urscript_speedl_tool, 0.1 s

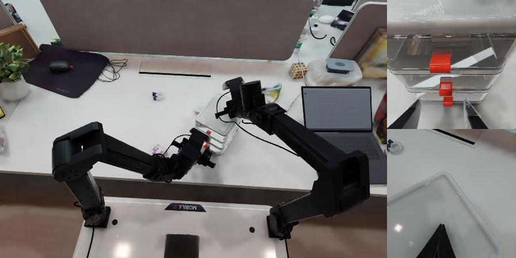R 144 654 541, -28 66 70, 92 0 38, 0. L 49 742 422, 48 44 76, 84 1 -54, 42. Camera 828, 2 83 55, 100 -2 0

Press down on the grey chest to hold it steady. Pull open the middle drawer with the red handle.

speedl(in_tool([-0.014, 0.000, 0.009, 0.00, 0.00, 0.00]), a=5) # right
rq_move(255) # right
speedl(in_tool([0.006, -0.007, 0.025, 0.00, 0.00, 0.00]), a=5) # left
rq_move(137) # left
